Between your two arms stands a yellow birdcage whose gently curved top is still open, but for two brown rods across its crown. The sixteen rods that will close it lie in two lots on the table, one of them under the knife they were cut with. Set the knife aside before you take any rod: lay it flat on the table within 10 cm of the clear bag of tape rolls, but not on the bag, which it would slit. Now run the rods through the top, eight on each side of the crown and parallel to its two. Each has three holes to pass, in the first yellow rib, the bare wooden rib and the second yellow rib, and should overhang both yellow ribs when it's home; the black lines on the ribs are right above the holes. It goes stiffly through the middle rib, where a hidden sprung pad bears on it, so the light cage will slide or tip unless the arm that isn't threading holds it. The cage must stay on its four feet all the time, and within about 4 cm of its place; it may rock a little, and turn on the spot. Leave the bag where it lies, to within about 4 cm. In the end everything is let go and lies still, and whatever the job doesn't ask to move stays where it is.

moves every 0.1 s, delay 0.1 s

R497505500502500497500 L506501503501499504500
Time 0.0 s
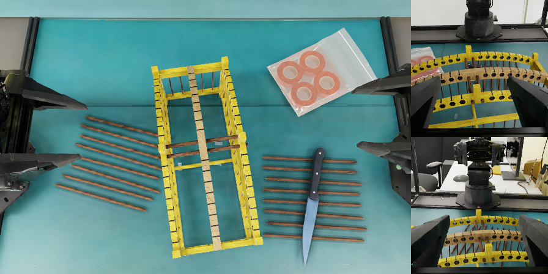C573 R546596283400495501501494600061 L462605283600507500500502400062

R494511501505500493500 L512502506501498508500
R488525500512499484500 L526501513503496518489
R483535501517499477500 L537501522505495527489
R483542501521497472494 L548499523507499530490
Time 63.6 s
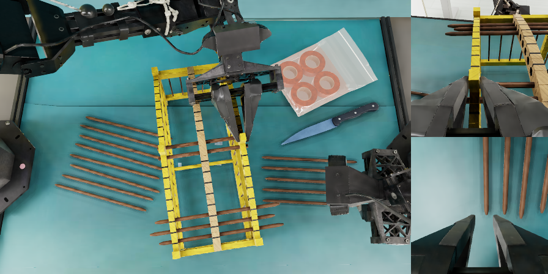C573 R574664265495600498505502600015 L517631287515530406401502485009

R513534501501499497500 L500512500
R510527501501499497500 L500511500
R510517501 L500512500
R510511502501499497500 L500513500
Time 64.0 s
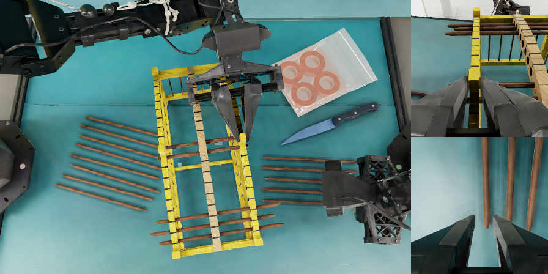C573 R575673265494600498506502600015 L517631287515530406401502485009

R510507502501499497500 L500512501
R510506501501499497500 L500513500
R509506502501499497500 L500512500
R509506502501499497500 L500512500
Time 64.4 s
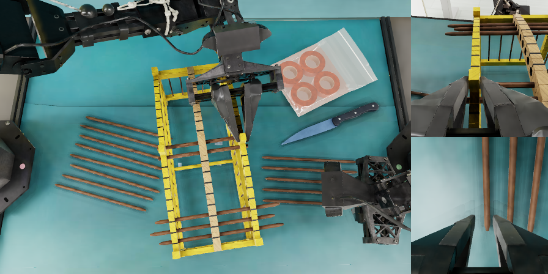C573 R576674265495600498506502600015 L517631287515530406401502485009

R507504501 L500512500
R504503500 L500511500
R502501500 L500512501
L500512500
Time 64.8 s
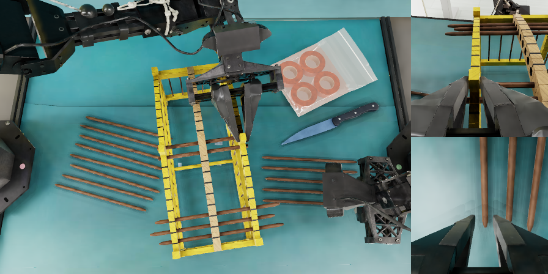C573 R577675265497600499505501600015 L517631287515530406401502485009

L500512500
L500512500
L500512500
R501504500 L500512500
R501508500501501498500 L500511500
R500508500 L500511500
R499507499 L500512500
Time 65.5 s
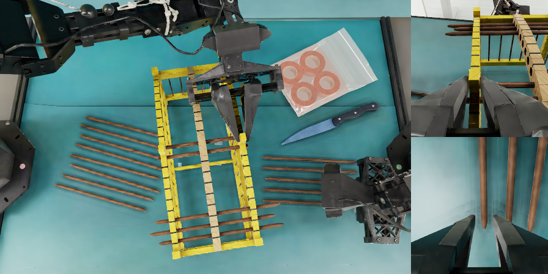C573 R578677266498600499505501600015 L517631287515530406401502485009

R497504499500500500500 L500512500
R498503499 L500511500
R498502499 L500512500
R498502499 L500513499
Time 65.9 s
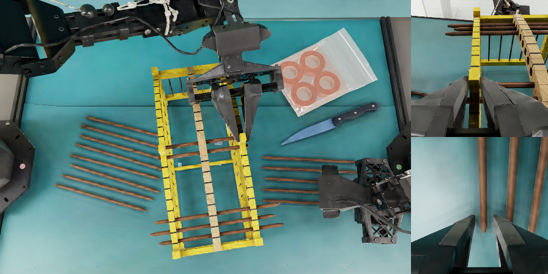C573 R578678266499600500505500600016 L517631287515530406401502485009

R498502499 L500512500
R498501499 L500512500
R499502500 L500512500
R498501499500500500484 L500513500
R498501499500500500484 L500512500
R498500499500501500494 L500511500
R498500499 L500512500
